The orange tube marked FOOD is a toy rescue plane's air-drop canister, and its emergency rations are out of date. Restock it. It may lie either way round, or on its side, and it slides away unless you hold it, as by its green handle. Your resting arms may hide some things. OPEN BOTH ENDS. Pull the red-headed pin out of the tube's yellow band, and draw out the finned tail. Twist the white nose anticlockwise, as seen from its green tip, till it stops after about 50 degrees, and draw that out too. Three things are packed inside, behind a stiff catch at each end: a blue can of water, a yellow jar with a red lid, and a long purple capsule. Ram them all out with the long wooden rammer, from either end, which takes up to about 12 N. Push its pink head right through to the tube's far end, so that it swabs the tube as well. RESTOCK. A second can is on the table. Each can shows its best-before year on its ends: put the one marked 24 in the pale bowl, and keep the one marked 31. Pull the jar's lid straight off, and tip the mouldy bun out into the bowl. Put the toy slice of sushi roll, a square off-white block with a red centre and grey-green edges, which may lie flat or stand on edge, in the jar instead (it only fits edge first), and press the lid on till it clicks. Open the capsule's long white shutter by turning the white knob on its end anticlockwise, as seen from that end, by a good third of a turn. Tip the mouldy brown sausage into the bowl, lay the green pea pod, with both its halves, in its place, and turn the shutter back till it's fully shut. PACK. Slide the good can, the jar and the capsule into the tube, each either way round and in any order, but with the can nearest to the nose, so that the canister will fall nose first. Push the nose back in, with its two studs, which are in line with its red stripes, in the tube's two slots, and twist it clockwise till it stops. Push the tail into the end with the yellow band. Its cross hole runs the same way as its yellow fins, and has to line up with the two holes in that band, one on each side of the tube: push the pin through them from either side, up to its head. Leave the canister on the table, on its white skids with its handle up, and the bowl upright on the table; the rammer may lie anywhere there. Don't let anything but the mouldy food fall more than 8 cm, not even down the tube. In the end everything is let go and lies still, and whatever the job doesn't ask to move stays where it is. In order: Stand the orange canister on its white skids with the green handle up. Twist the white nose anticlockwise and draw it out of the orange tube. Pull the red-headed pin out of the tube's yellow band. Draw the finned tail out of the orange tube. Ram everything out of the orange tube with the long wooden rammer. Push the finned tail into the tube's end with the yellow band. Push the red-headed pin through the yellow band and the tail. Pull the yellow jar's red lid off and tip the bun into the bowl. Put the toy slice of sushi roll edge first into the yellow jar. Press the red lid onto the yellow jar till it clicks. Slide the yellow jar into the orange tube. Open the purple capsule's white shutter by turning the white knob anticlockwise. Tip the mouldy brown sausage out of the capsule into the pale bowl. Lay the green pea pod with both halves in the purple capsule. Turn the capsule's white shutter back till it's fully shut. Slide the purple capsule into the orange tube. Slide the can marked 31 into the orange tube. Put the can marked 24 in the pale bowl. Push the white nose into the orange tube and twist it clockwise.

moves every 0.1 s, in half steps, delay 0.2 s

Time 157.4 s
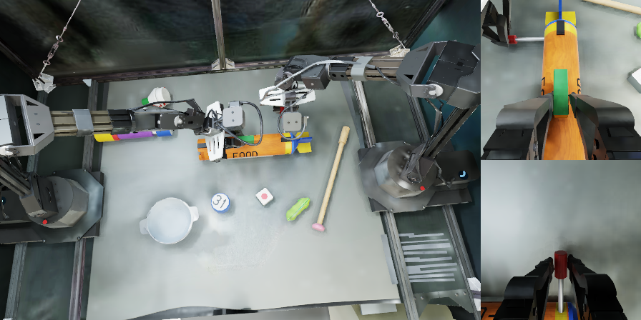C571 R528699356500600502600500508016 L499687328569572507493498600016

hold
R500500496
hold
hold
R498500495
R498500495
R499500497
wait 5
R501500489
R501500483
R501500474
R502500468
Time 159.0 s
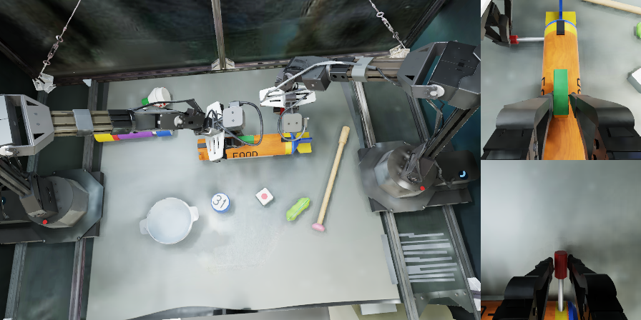C571 R529699354500600502600500508016 L499687327569572507493497600016

R503500464
R501500465
R501500478
R502500481
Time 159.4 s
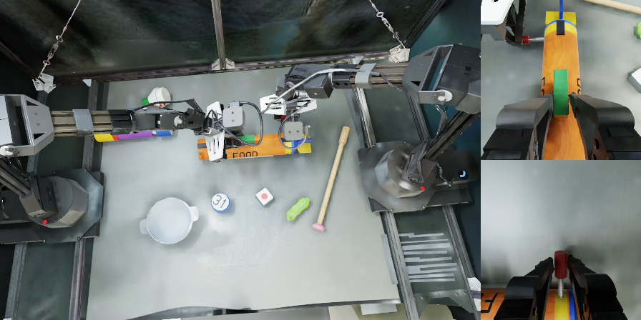C571 R529699348500600502600499508016 L499687327569572507493497600016

R501500478
R499500484
R500502487
R501502487
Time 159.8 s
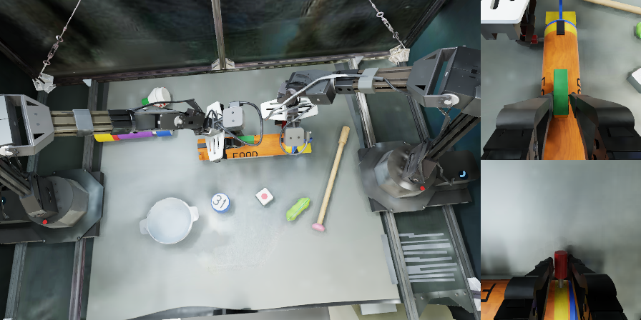C571 R529699345500600502600499508016 L499687327569572507493497600016

R499500488
R501502489
R501502487
R501500489
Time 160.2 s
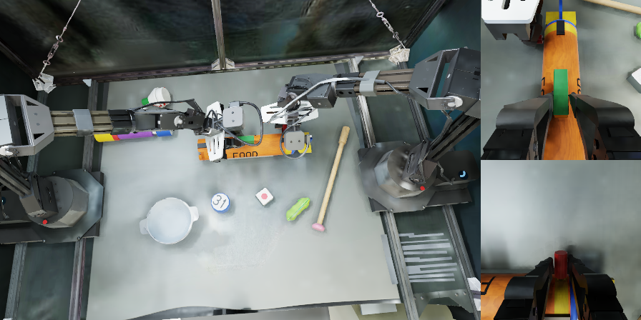C571 R529699343500600502600499508016 L499687327569572507493497600016

R500500491
R500502491
R500502491
R498502495
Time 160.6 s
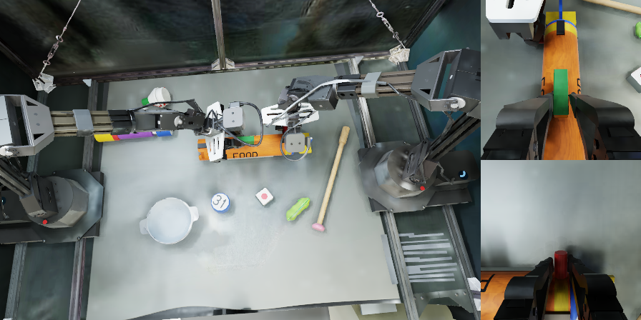C571 R530699342500600503600500507016 L499687327569572506493497600016

R498502495 L498502504
R498502495 L500502504
R498502495 L498502504
R498502495 L497502505
R498502495 L500500504
R498502495 L498502504
R500502496 L497500505
R500502496 L497500505
R497502497 L499502506
R499502497 L499502506
L499502506
L499500506
R499502497500498500521 L499500506500500500540
R499502497500498500521 L499500506500500500540
R500500500500500500516 L499496506501498498538
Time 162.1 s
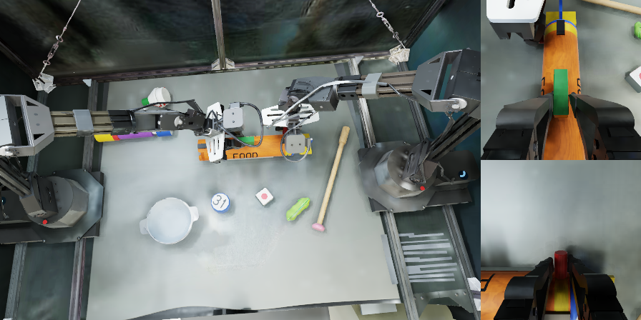C571 R530699341500600503600500508019 L499688326569572506494498600023

R504500511 L501488512502498496518
R505500513 L501486512502496496505
R507500514 L501486512
R507500514 L501486512
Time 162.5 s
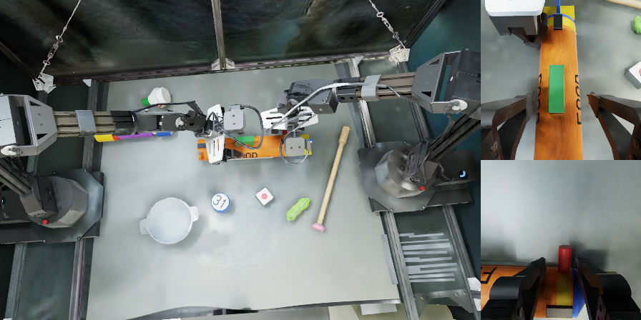C571 R529699339500600502600500509035 L499689326568573505495499600060

R507500514 L504484511
R505500513 L502486510
R505500513 L502486510
R505500513 L504484511
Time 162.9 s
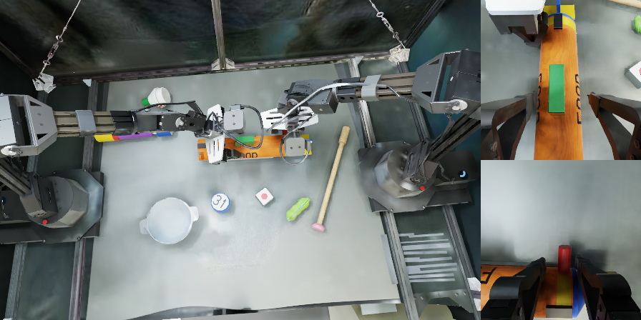C571 R529699339500600502600500509035 L499689326568573505495499600060

R505500513 L502484510
R506500511 L493476510
R506500511 L487466509
R506500511 L467448509503498495500
R503498512 L453432511503498493500
R503498512 L437434517503496493500
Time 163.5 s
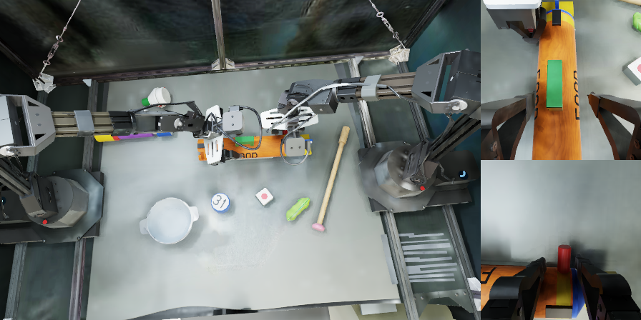C571 R529699339500600502600500509035 L496688325567574504496499600060

R504498511 L425440523503494495500
R502500510 L425448523503494495500
R502498510 L424460522503496495500
R502500510 L419470522503496495500
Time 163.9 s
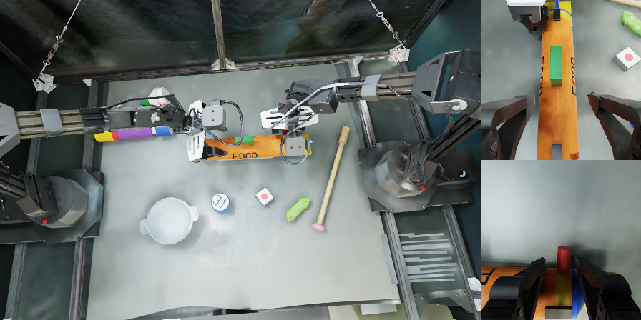C571 R529699339500600502600500509035 L484680325568573504495499600060

R502500510 L417476523500494496500
R502500510 L436478519500494496500
R505500509 L436480519500494496500
R502500510 L428486517502494496500
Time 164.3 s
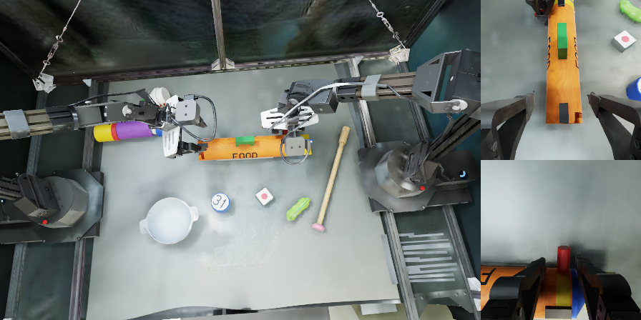C571 R529699339500600502600500509035 L471678327568573504495499600060

R501500507 L417488521502494496500
R502500505 L433490520500494496500
R501500507 L434492518500494496500
R501500507 L426494516500494496500
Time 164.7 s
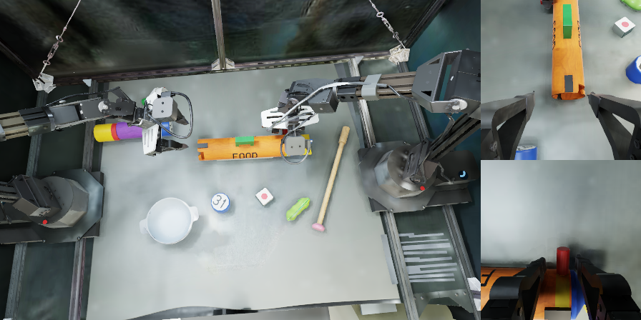C571 R529699340500600502600500509035 L458678328568573504495499600060

R501500507 L418494519500494496500
R500500504 L435496516499494497500
R500500504 L435498516499494497500
R503500503 L427500515
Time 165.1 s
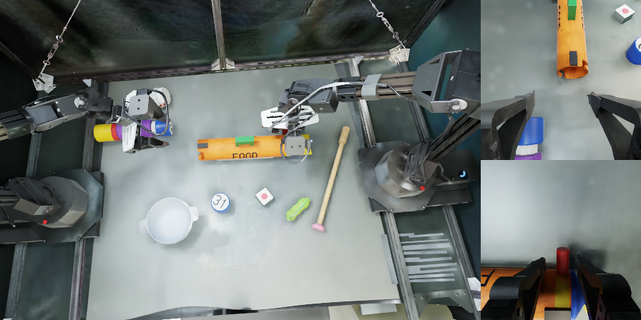C571 R529699340500600502600500508035 L446678330569572505494499600060

R502500505 L417502517
L438500515499494497500
L437502513
L431504512
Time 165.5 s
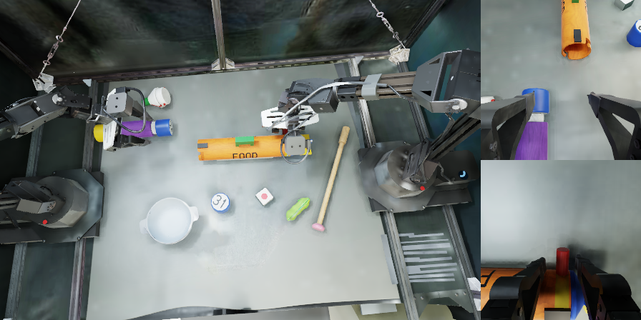C571 R529699340500600502600500508035 L434679332569572506493499600060

L429506515501494498500
L426506516499494497500
L422508512
L431508512
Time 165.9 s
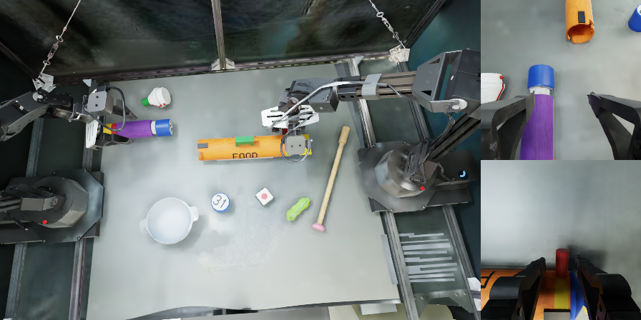C571 R530699341500600503600500508035 L422680333569572506494498600060

L429512511498494499500
L426514512
L426514512496494498500
L425516514497494497500
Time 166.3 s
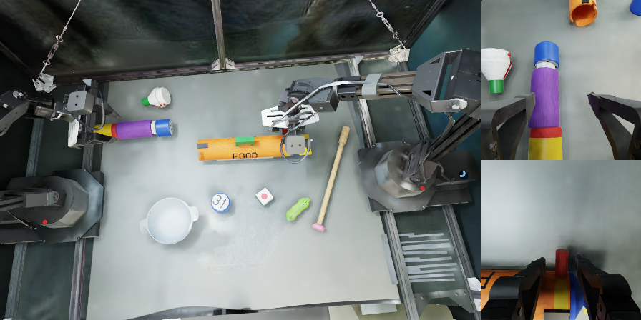C571 R530699341500600503600500508035 L409682335569572506494497600060

L424516517
L419516522
L443508518
L450510517
